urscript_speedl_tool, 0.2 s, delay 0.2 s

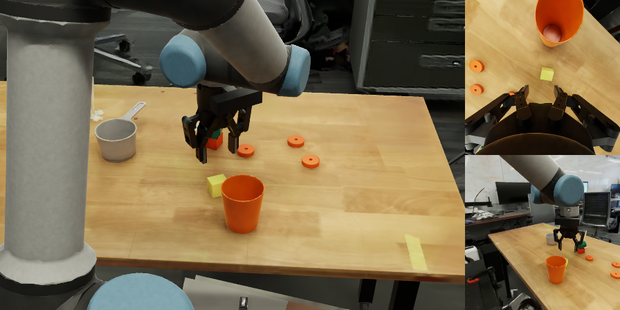R -25 681 984, -1 100 -1, -85 -1 -52, 58. Camera 757, 0 58 82, 100 0 0

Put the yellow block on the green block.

speedl(in_tool([-0.002, 0.000, 0.000, 0.00, 0.00, -0.01]), a=5)
rq_move(82)
